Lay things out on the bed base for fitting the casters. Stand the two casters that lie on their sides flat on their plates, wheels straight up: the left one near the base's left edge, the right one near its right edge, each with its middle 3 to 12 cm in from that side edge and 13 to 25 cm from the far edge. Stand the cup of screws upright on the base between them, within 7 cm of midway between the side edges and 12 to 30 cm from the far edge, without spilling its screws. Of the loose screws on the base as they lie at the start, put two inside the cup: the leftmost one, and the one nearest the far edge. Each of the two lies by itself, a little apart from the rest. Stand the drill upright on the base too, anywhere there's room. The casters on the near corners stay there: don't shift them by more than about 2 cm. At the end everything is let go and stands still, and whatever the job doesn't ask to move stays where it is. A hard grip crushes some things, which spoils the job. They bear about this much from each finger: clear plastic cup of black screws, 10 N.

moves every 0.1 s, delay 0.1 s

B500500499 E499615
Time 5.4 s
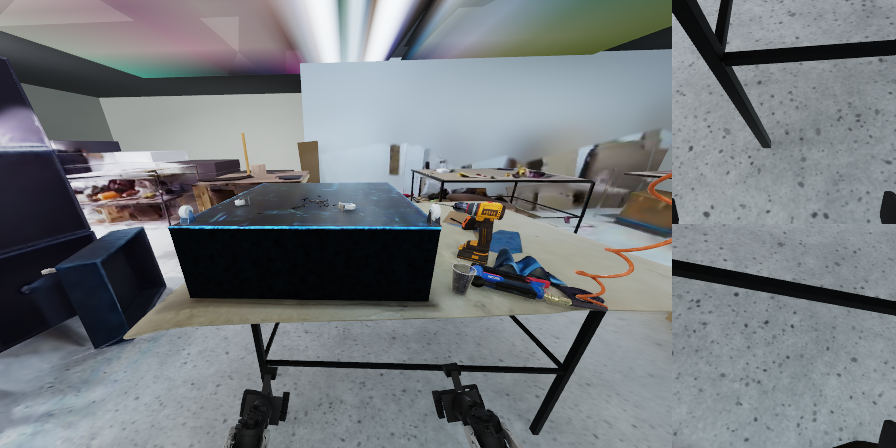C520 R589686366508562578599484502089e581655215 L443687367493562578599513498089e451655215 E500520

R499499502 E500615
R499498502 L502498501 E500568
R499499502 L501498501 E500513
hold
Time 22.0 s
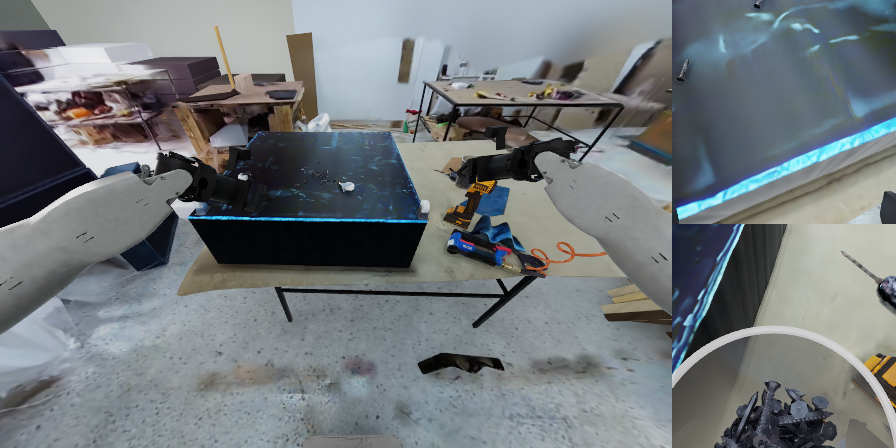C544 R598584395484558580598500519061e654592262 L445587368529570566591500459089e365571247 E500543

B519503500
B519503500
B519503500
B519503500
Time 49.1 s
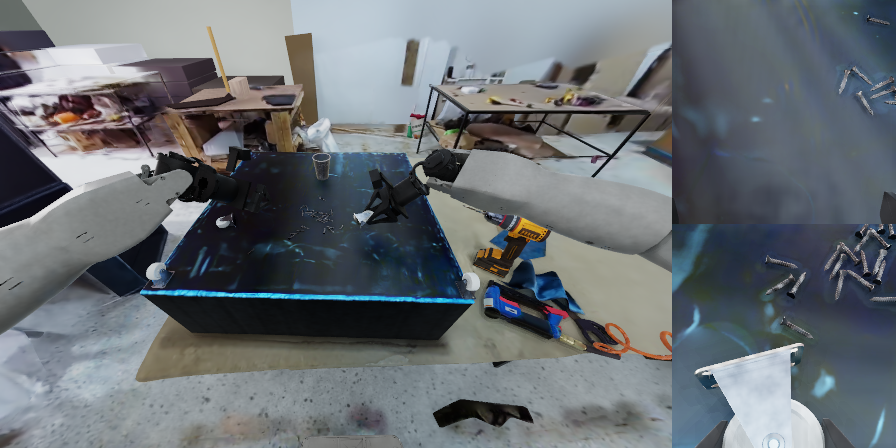C544 R521599361430571502494491599039e641561288 L445587367529570565591500459089e364570247 E500543

R511491526506498489500
R515493529508498486500e487487513
R511494525507498489500e488492511
R510492525506498490500
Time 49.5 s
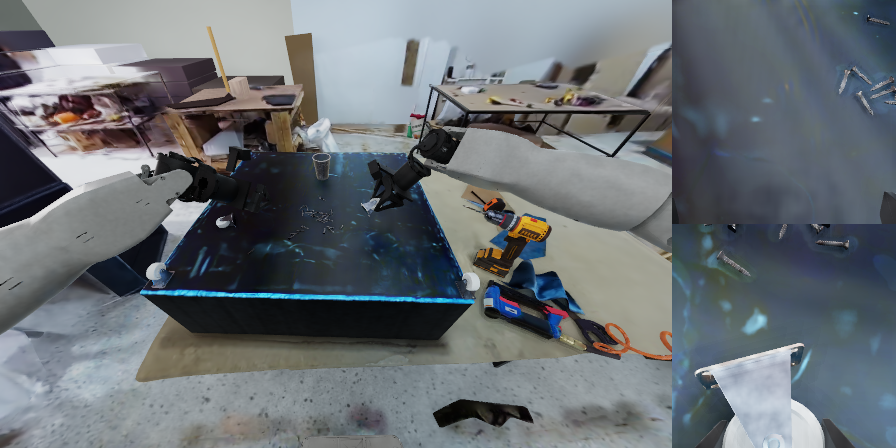C544 R526598370442581507489484598039e638555292 L445587367529570565591500459089e364570247 E500543

R514494529507497487500
R511491527508498489500
R510490526507498489500e486493510
R513493529507497487500e483496512
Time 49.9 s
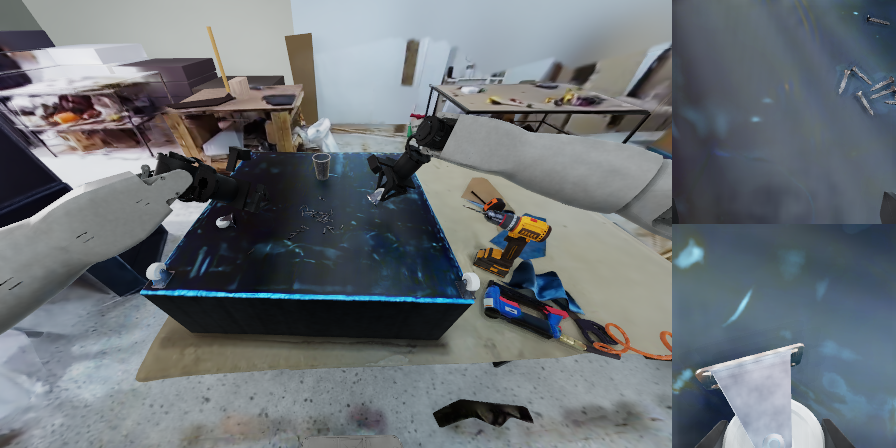C544 R532597381455588513485478596039e633551296 L445587367529570565591500459089e364570247 E500543

R510496527507498490500
R510498524506497489500
R514499527507496486500
R511494527507498489500e485499509
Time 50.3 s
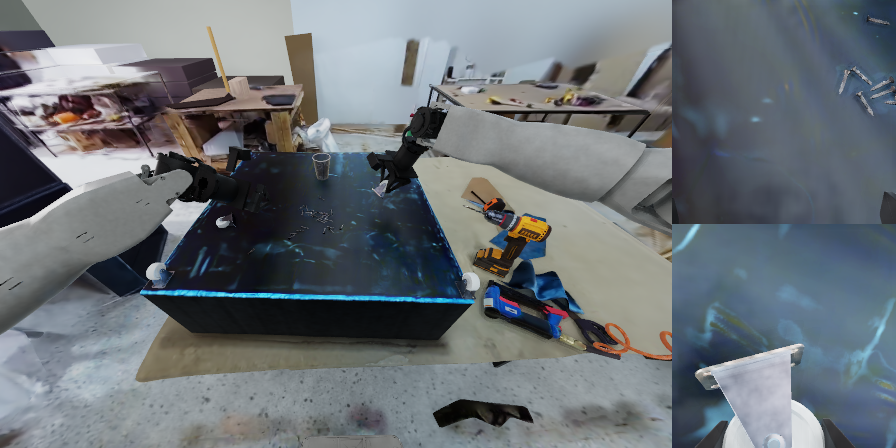C544 R539596391471594519475474593039e627549300 L445587367529570565591500459089e364570247 E500543

R509492526507498490500e485503509
R513498529507497488500
R512504524505498489500
R511500524506498489500
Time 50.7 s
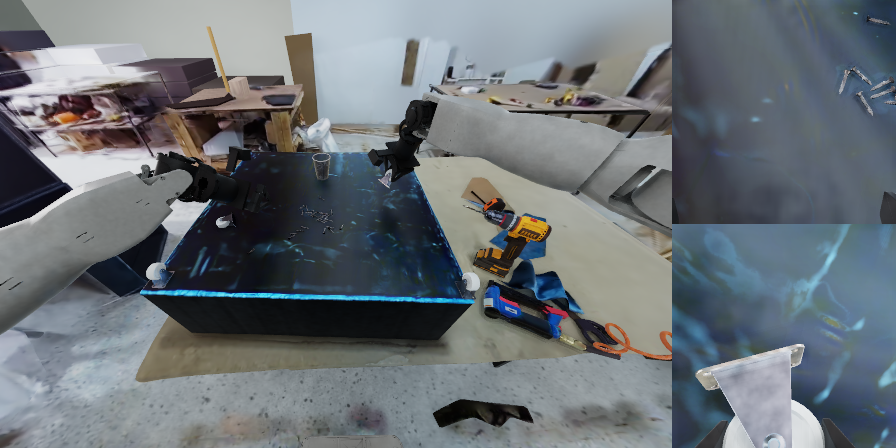C544 R545594403486595529469468589039e621547304 L445587367529570565591500459089e364570247 E500543

R514500529508497486500e482505509
R510496525507497488500e484509508
R508501524505497490500
R513508527506497487500
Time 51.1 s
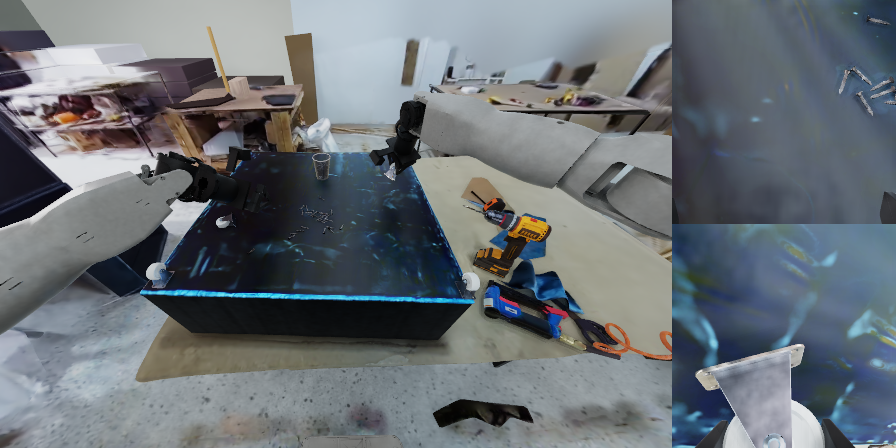C544 R550593413499593537462465586039e616548307 L445587367529570565591500459089e364570247 E500543

R512505524506498489500
R510501524506498489500e484510507
R514500530507497486500e480513508
R510503524505498489500
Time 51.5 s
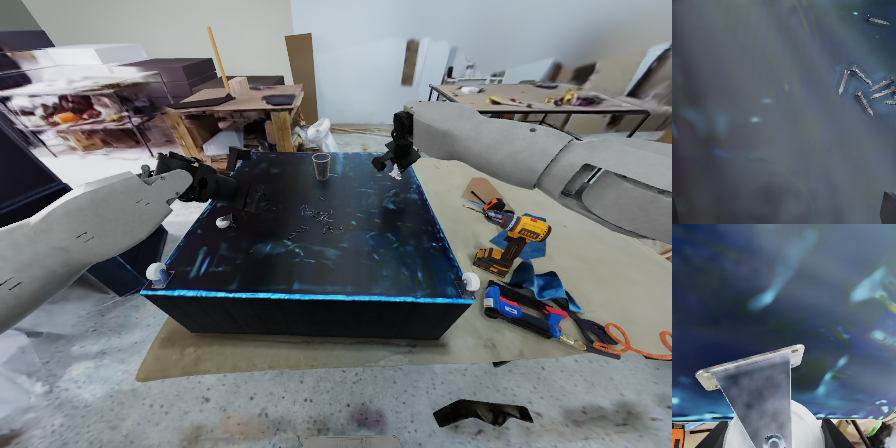C544 R557596424515588545452467581039e609550309 L445587367529570565591500459089e364570247 E500543

R509507522505497489500
R511503526507497488500
R510501522505498490500e483512505
R505505515503498493500e486517503
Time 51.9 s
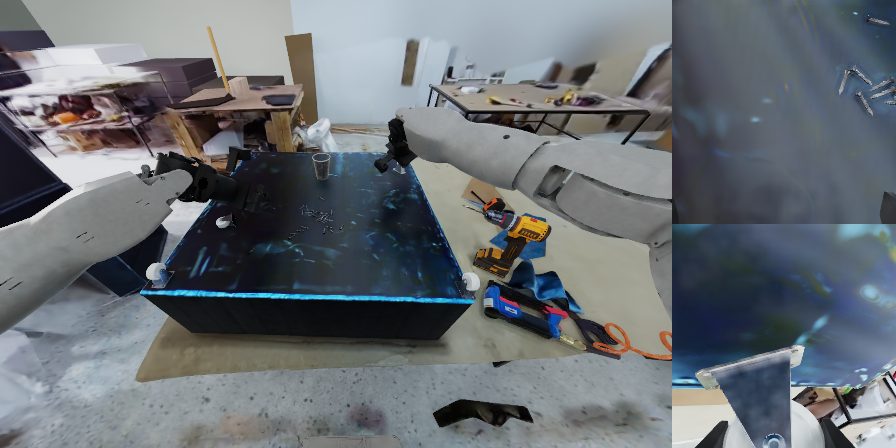C544 R562597434527581553445468577039e603553312 L445587367529570565591500459089e364570247 E500543

R503514511503499495500
R504519508502499494500
R502512504501499496500
R499506502
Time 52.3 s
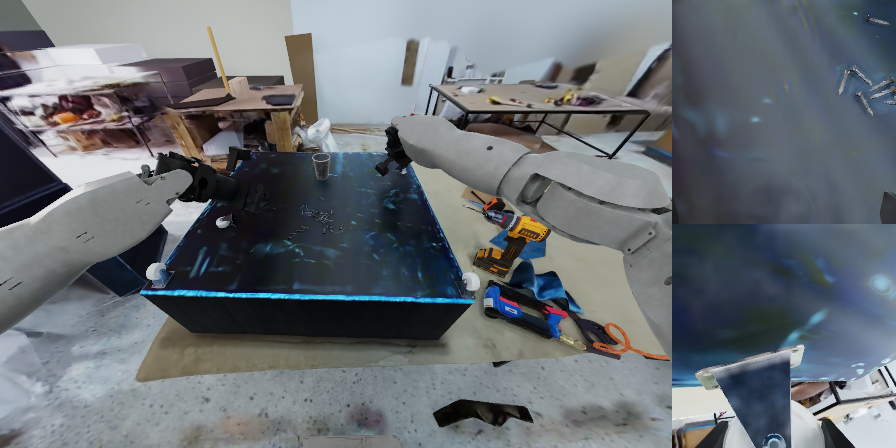C544 R564600438532577556442469575039e599557313 L445587367529570565591500459089e364570247 E500543

R499504502e497510500
R499503502e497511500
R499508500
R499508500
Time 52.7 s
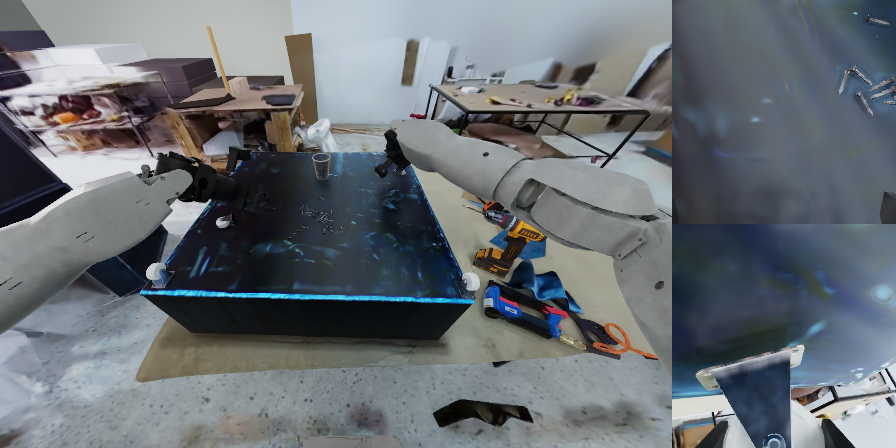C544 R564602439532576557441468575039e598560313 L445587367529570565591500459089e364570247 E500543

R499507500
R499506500
R500506500
R499503501500499500534
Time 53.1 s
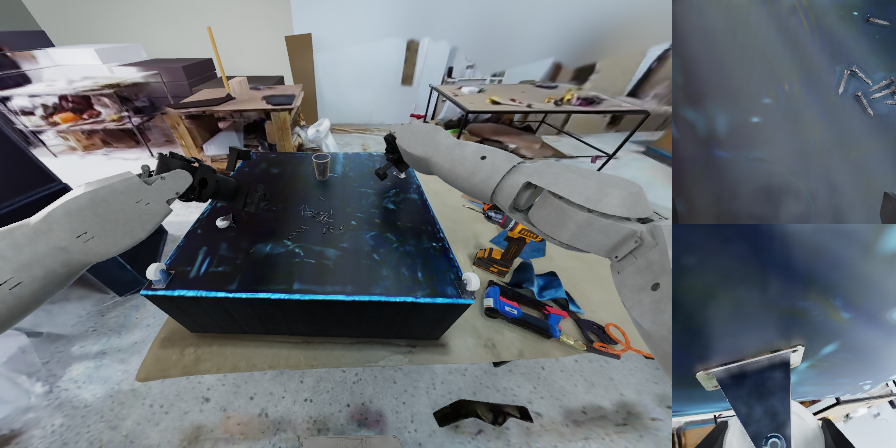C544 R564605439532576556442469575039e598562312 L445587367529570565591500459089e364570247 E500543

R499503501500499500534
R500502500500500499523
R500500500500500499505
hold
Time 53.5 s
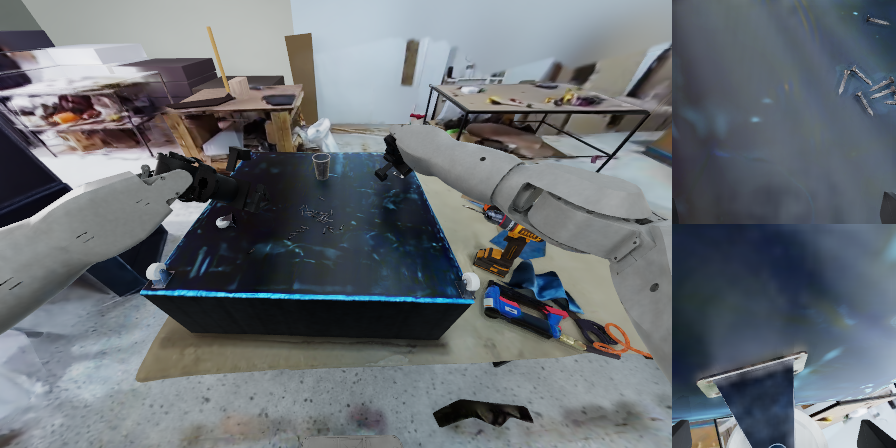C544 R564606439532576556441469575071e598562312 L445587367529570565591500459089e364570247 E500543

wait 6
R497492495
R494486490
R491476486
R490466485
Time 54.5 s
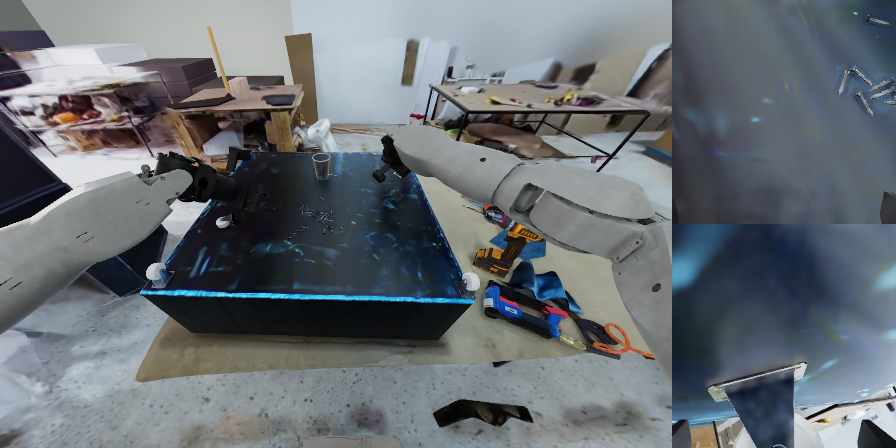C544 R561605436532577556440471575071e600561312 L445587367529570565591500459089e364570247 E500543

R497455483501500502519
R501448482500501504519
R516461481499503509510
R528477482499505512500
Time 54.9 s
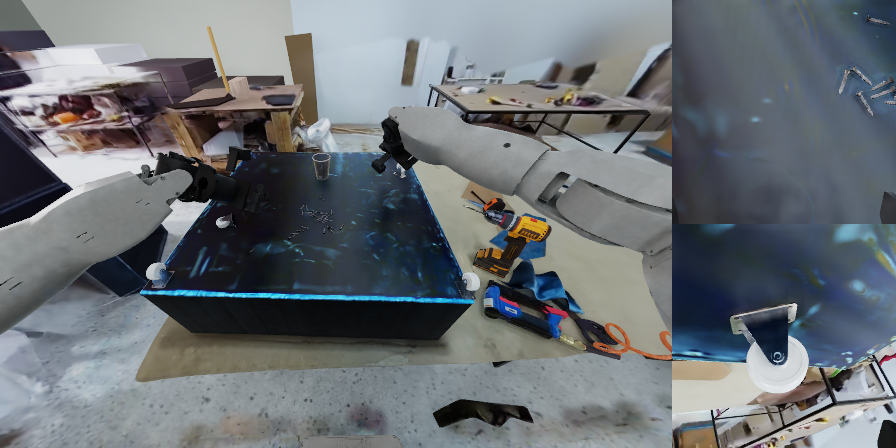C544 R558593429531577555440471575088e605556311 L445587367529570565591500459089e364570247 E500543

R536491482498506511500e537506483
R539502480497506511500e537511481
R535507479497505513500
R532503480497504512500
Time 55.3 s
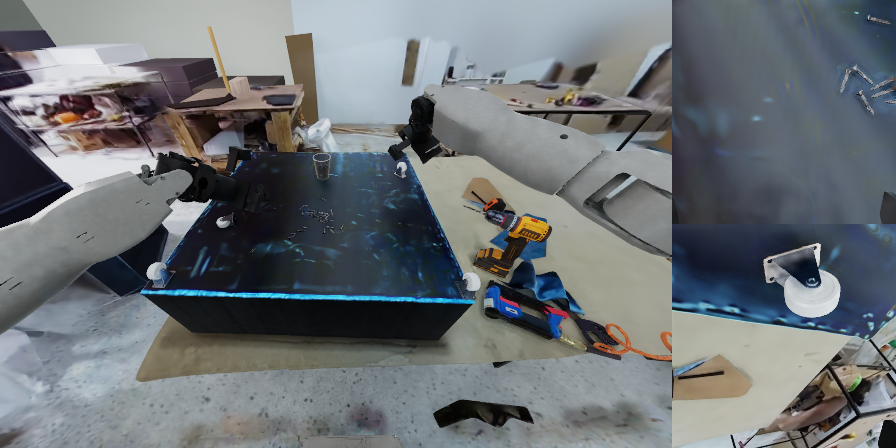C544 R570584421519583552452461579089e619556304 L445587367529570565591500459089e364570247 E500543

R534498481497505512500
R534497481497505513500
R532496482498505512500
R533499481498505512500
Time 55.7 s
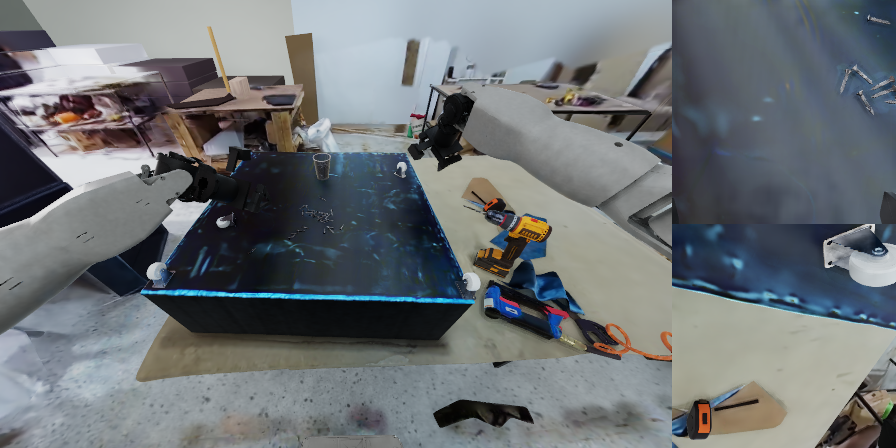C544 R582584414507588547464458583089e632559297 L445587367529570565591500459089e364570247 E500543

R533501480498505513500
R532504481497505512500
R534503481497505512500
R533501481498505513500
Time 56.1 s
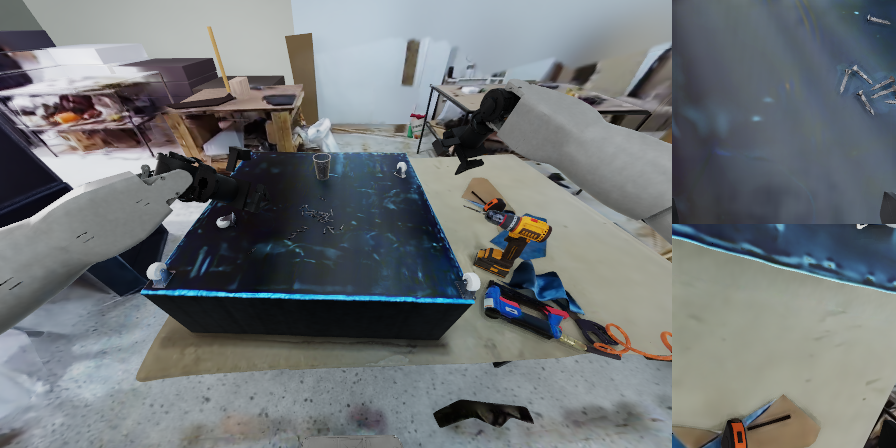C544 R594584407495589545477456587089e642561288 L445587367529570565591500459089e364570247 E500543

R531501481498504512500
R534503481497505511500
R534504480497505512500
R531503481498505512500e518509475
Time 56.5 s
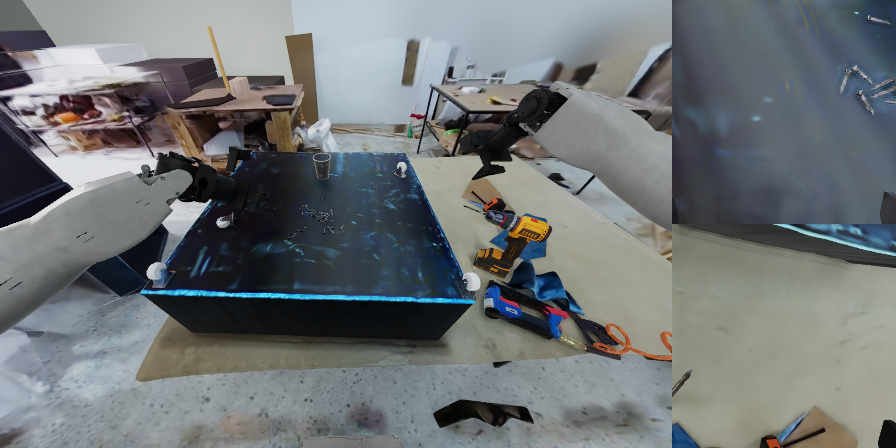C544 R604584400483589543489455589089e650563279 L445587367529570565591500459089e364570247 E500543

R532504481498505512500e517509474
R532509479497504512500
R531509480497504511500
R532508480497505512500
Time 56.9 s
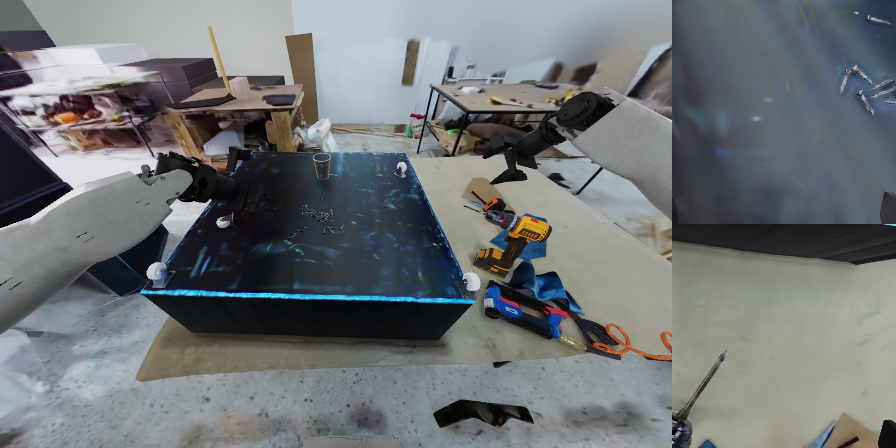C544 R615583394470586542502457590089e657565269 L445587367529570565591500459089e364570247 E500543

R532506481497505513500
R532505482498504511500
R534506481498505511500
R533508480497505512500
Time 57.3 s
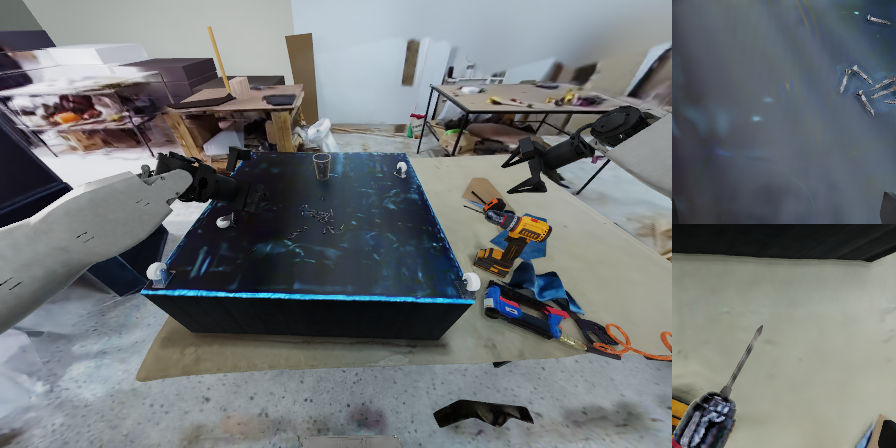C544 R626587386458581540514462591089e663566259 L445587367529570565591500459089e364570247 E500543

R533508481497504512500
R534509481498505511500
R533508481498505512500
R532509481497505512500
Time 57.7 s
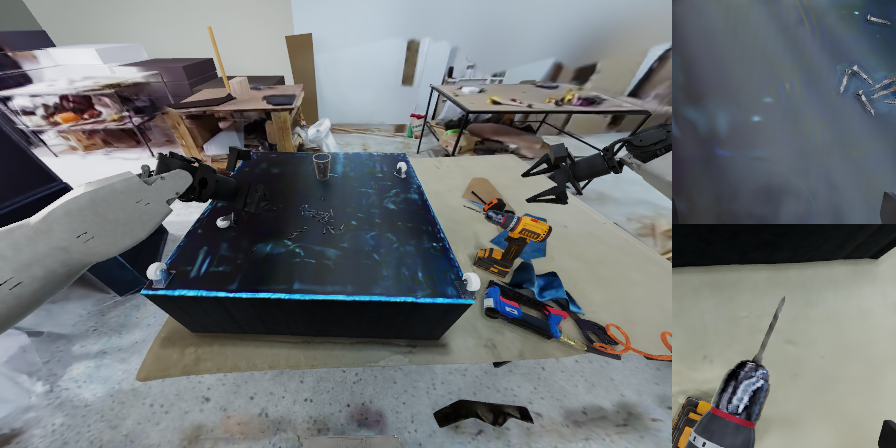C544 R639590378445573541527470591089e667566249 L445587367529570565591500459089e364570247 E500543

R533510481497505511500
R532510480498504512500
R532509481498504512500
R533510481497505511500
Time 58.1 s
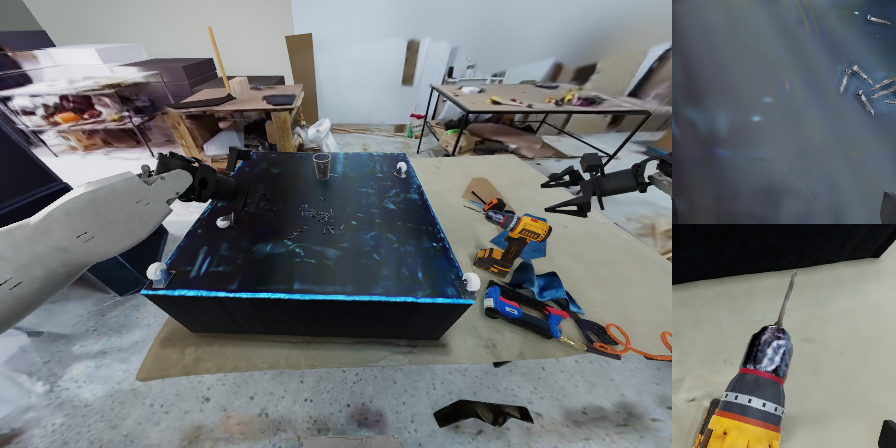C544 R650594371435564542537478590089e670565242 L445587367529570565591500459089e364570247 E500543

R532510481497505512500
R531510481498505512500
R532511481498505511500
R531511481497504511500e501504491
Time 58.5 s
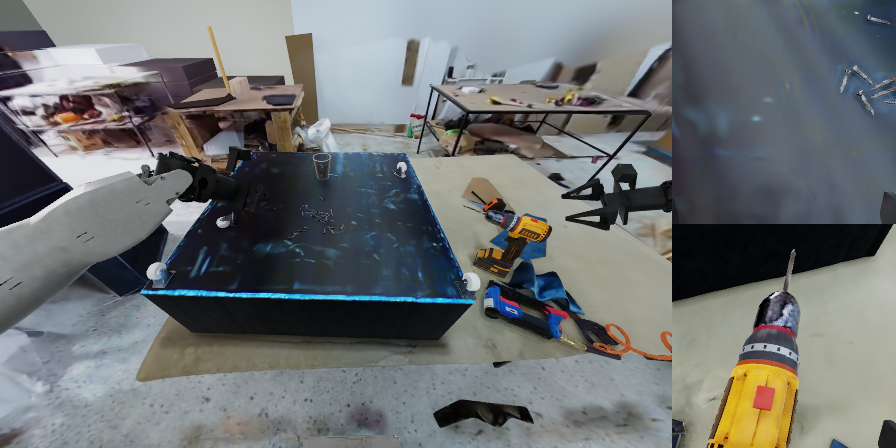C544 R662597365428553545546488588089e672565236 L445587367529570565591500459089e364570247 E500543

R528511483497504510500e500506494
R519509488498503508500
R511516492498502505500
R505516495499501503500
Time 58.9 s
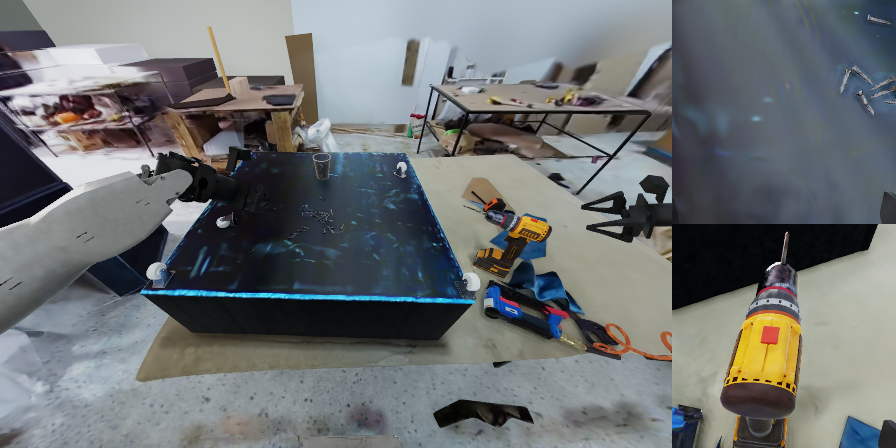C544 R673600359425546547551496586089e672566234 L445587367529570565591500459089e364570247 E500543

R502513498500501503500
R502510498500501503500
R502510498
R501507499
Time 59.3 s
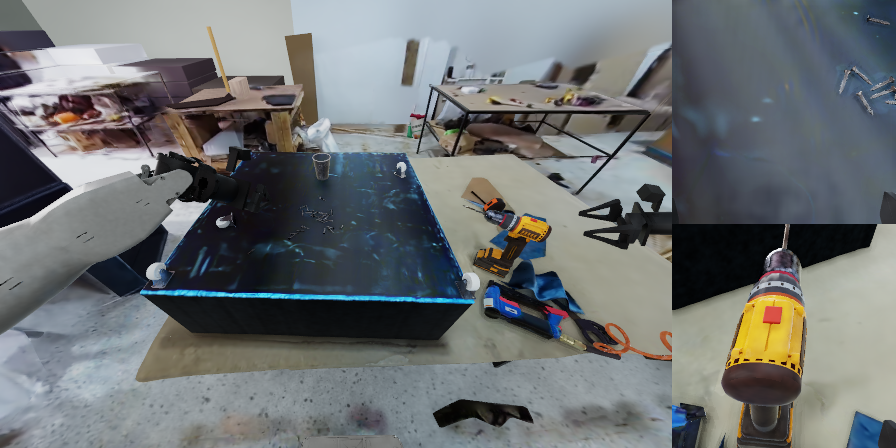C544 R674606358424544548552499585089e672568234 L445587367529570565591500459089e364570247 E500543

R498505501
R497505501
R497506501
R498505501
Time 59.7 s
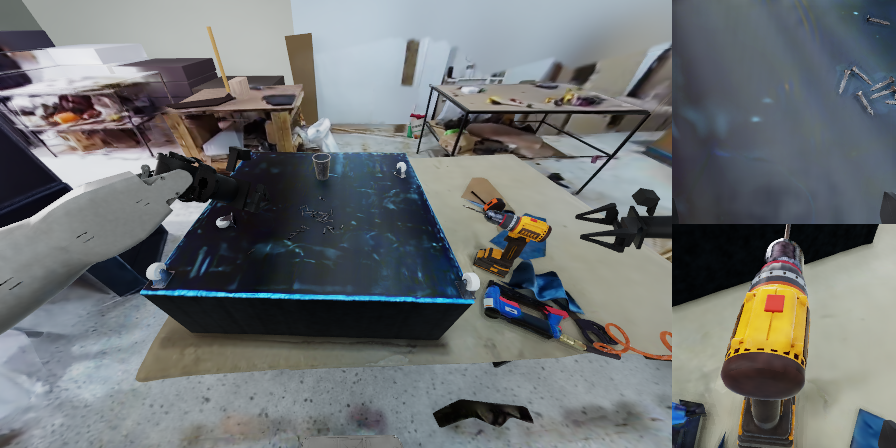C544 R673609358423544547552499585089e672569234 L445587367529570565591500459089e364570247 E500543

R499502501
hold
hold
R501498500
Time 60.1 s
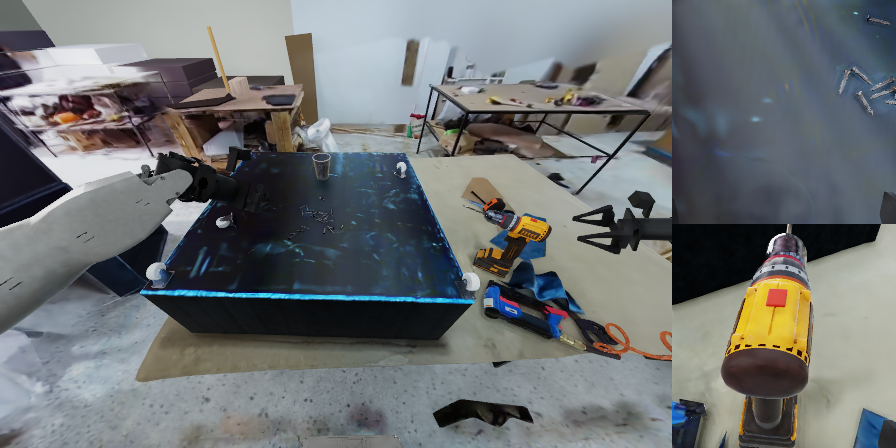C544 R673610358423544547552499586089e671570235 L445587367529570565591500459089e364570247 E500543

R500498500
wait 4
R494502503500502501500
R487505505500503501500
R477510507499504500500
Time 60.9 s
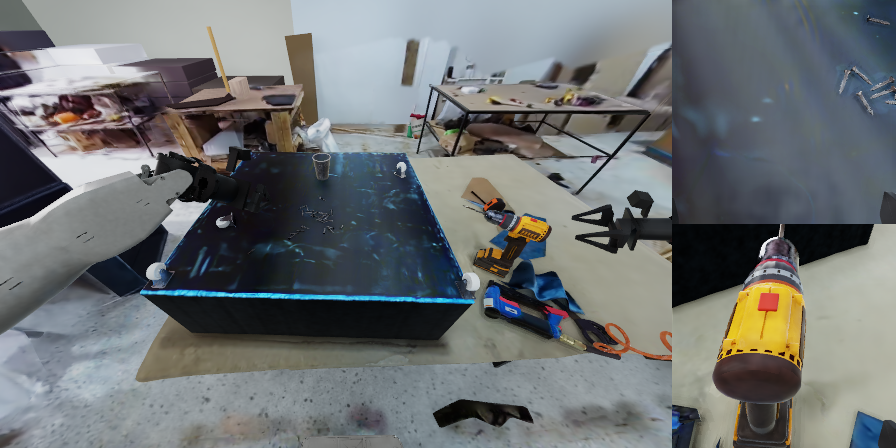C544 R672611359424542549554499584089e671570234 L445587367529570565591500459089e364570247 E500543

R472513509499506500500
R472513510499503500500
R476513510
R480511514
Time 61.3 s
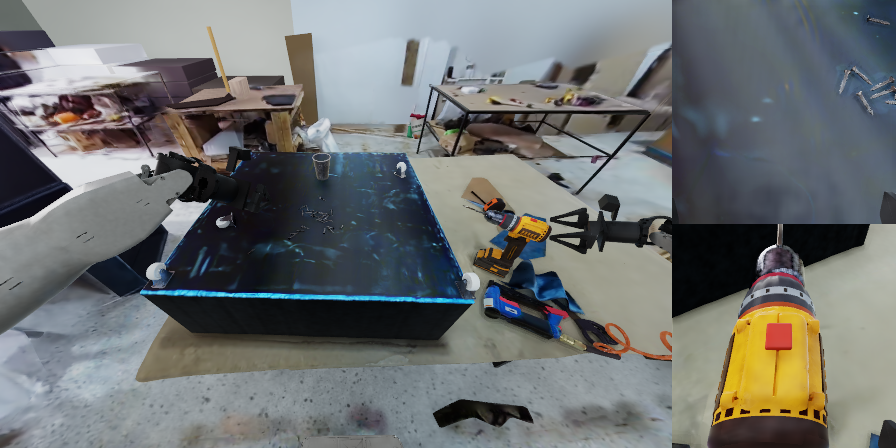C544 R662616363427542553559499581089e672570233 L445587367529570565591500459089e364570247 E500543

R477511516
R478509514
R483508511
R488505509
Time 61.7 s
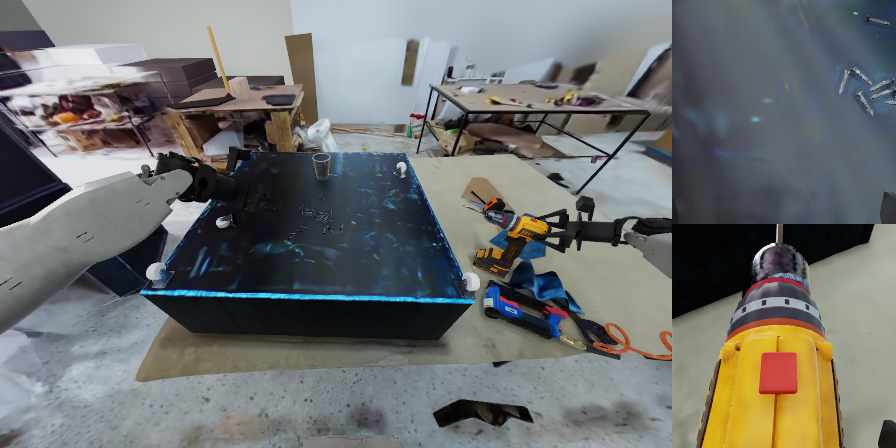C544 R654621369427542553559499581089e670574236 L445587367529570565591500459089e364570247 E500543

R490504508
R495501505500501500460
R498499502500501500460
R500499500499500500460
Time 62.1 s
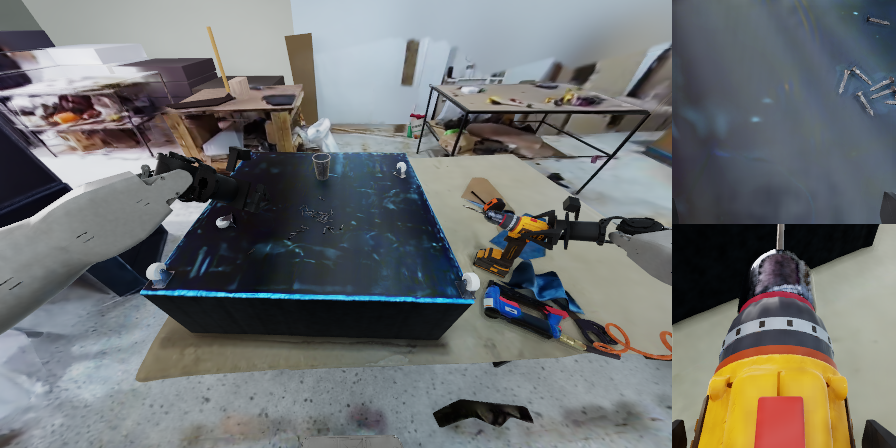C544 R650623371427542554559499581068e669577238 L445587367529570565591500459089e364570247 E500543

R501498500499500500460
R501498500500500500460
R501499500499500499460
R500494500
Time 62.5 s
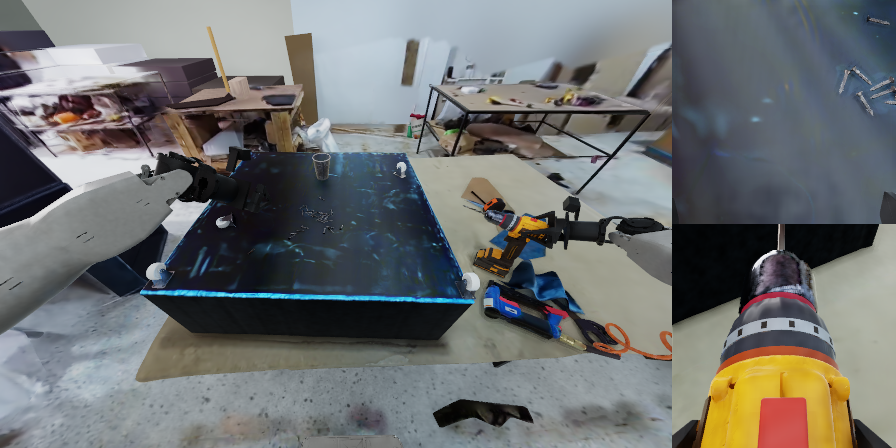C544 R650623371427542554559499581062e669576238 L445587367529570565591500459089e364570247 E500543

R500488500
R501481500
R501477498
R500474498
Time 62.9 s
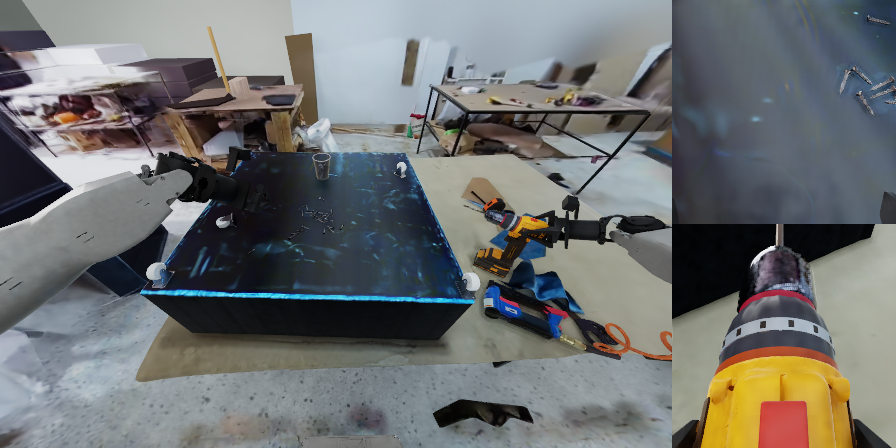C544 R651623371429545553560500580062e669576238 L445587367529570565591500459089e364570247 E500543

R499472500502499502490
R499473502504499503490
R499474504505499503490
R499475505505499503490
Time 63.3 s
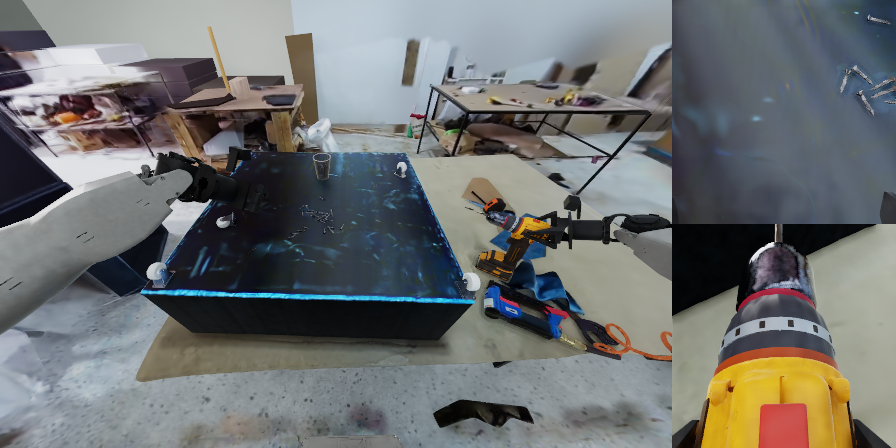C544 R651622369429548552560502580062e670574237 L445587367529570565591500459089e364570247 E500543

R499474505505499503490
R499474505505499503490
R499475505505499503490
R500476506505500502490
R501479507504501502490
R501482506503501501490
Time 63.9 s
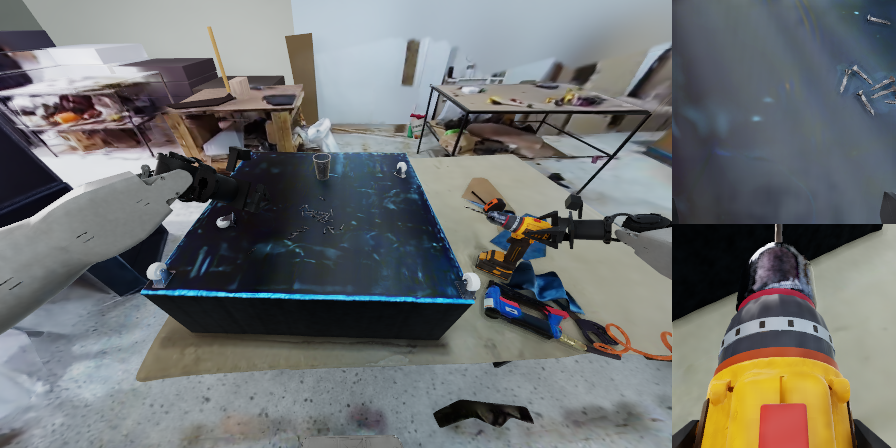C544 R651620369428546551559502581062e670574237 L445587367529570565591500459089e364570247 E500543

R500489504
R500497501
hold
hold
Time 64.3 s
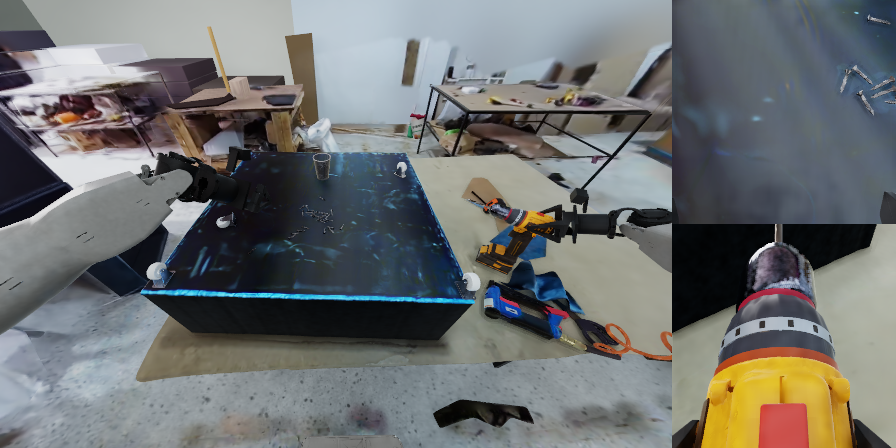C544 R651616371428544553560501580062e670573237 L445587367529570565591500459089e364570247 E500543

hold
R499493499
R499485499
R500471500
R502458501
R503443503
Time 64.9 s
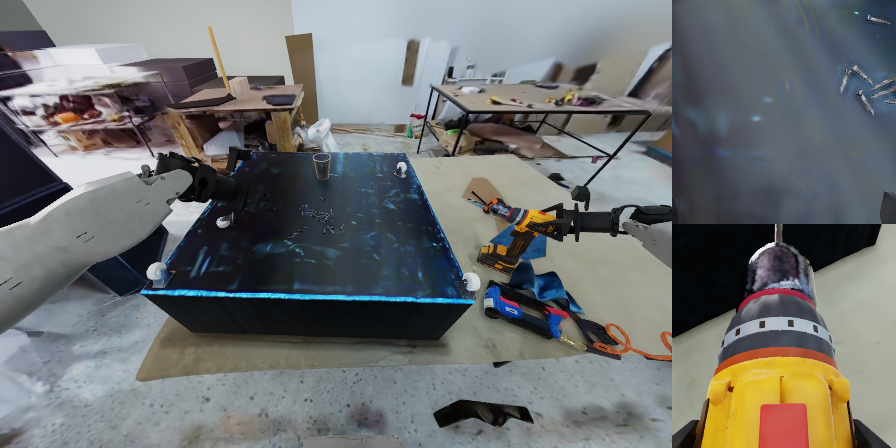C544 R650613370428546552559503581062e671571236 L445587367529570565591500459089e364570247 E500543

R503435503503501500490
R502432502502502500490
R501434500
R501436500501502500490
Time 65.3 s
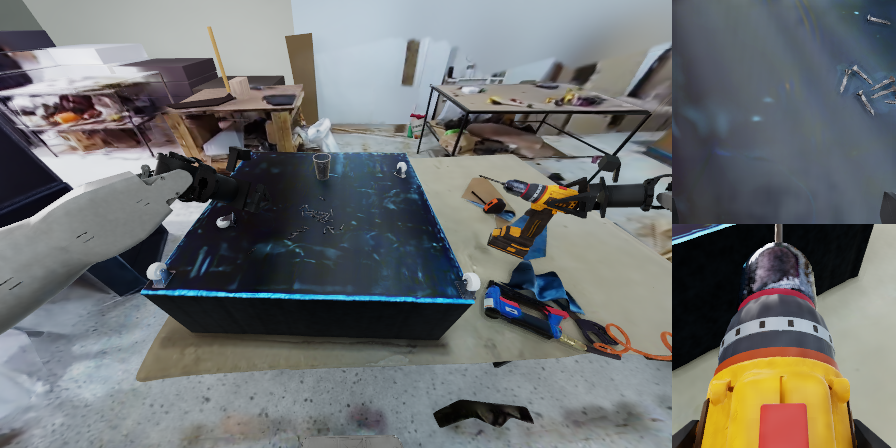C544 R651590371429545554561502579062e672565235 L445587367529570565591500459089e364570247 E500543

R501437500
R497437500
R493437500
R476445497
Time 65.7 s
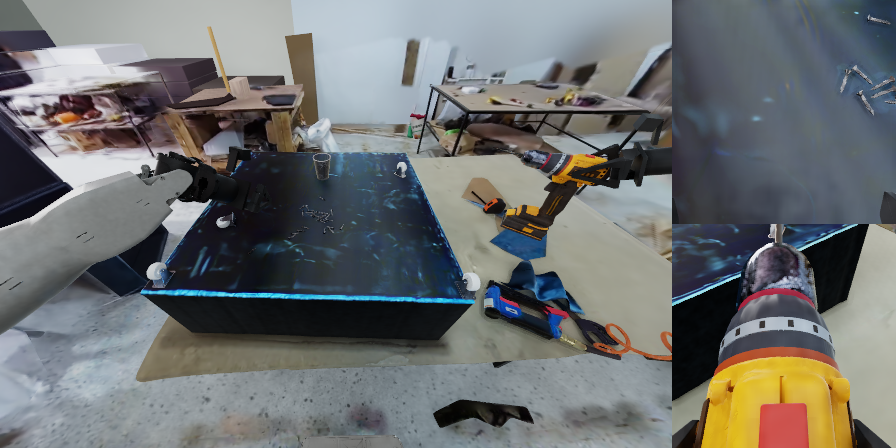C544 R650570371430545555562502578062e673561235 L445587367529570565591500459089e364570247 E500543

R461454496501497500490
R455475493500495501490e498503505
R457490494500495501490e498506504
R459502497499496500490
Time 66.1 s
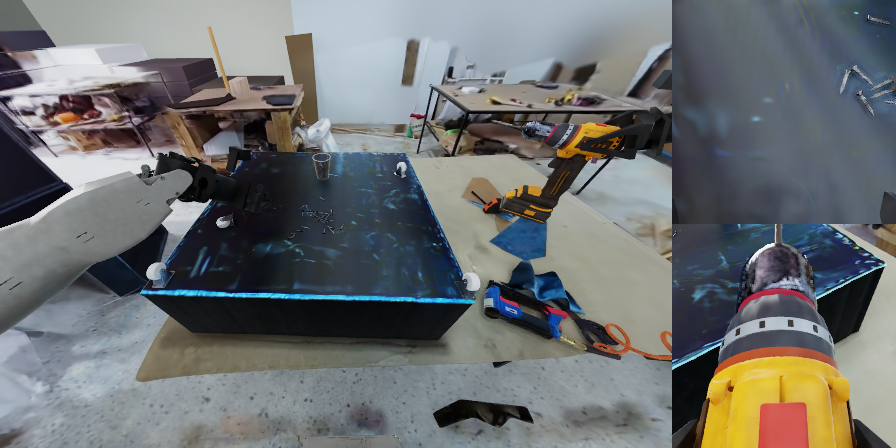C544 R637549369427543553559500581062e672559237 L445587367529570565591500459089e364570247 E500543

R475511498497498499490
R475507497498497500490
R471500497500498500490
R466495497501497500490
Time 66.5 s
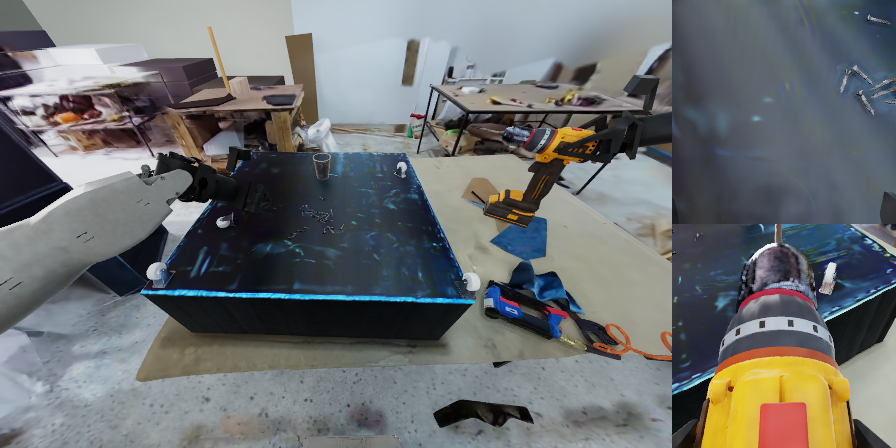C544 R625552367425544550556501583062e672561237 L445587367529570565591500459089e364570247 E500543

R474496496500497500490
R473497496500496501490
R469497497500497500490
R465497497500497500490
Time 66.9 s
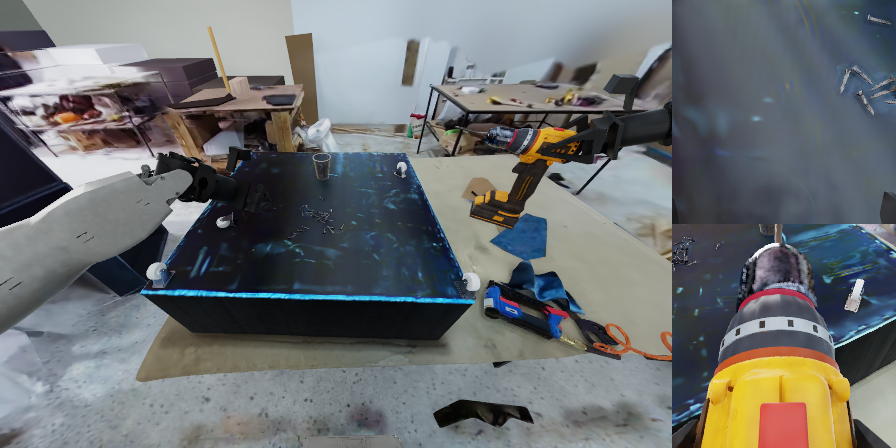C544 R613552365423544546552502585062e672562239 L445587367529570565591500459089e364570247 E500543

R474496497501497500490
R473495496501496500490
R469496497501497500490
R464496497501497500490
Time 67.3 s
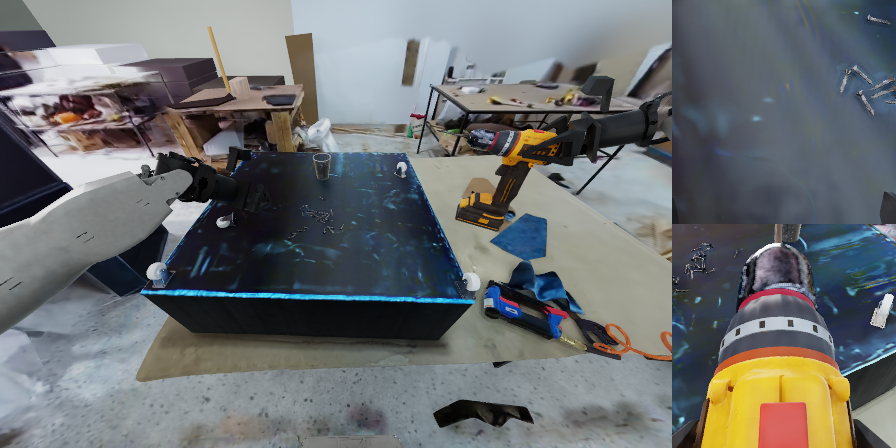C544 R603552363421544543548502587062e671564241 L445587367529570565591500459089e364570247 E500543

R474496498
R473496496501496500490
R468497497501496500490
R463497497501496499490
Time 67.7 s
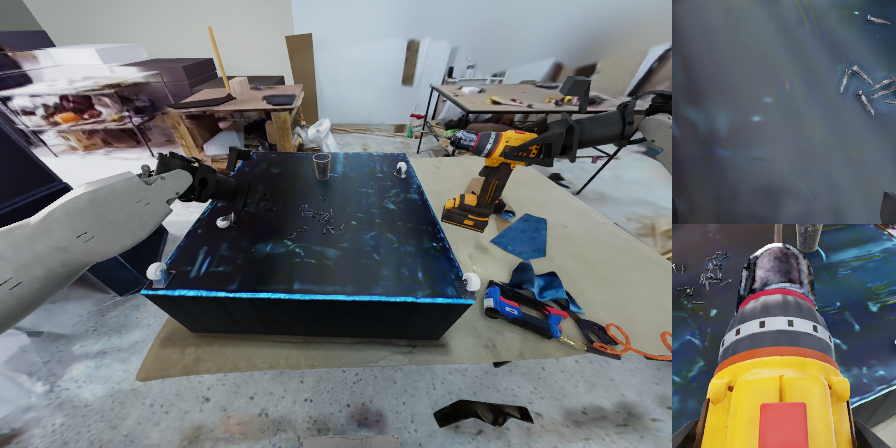C544 R591552362420544540545502589062e669567245 L445587367529570565591500459089e364570247 E500543

R475498498
R473499498501497500490
R468501498501497500490
R463500498501497499490
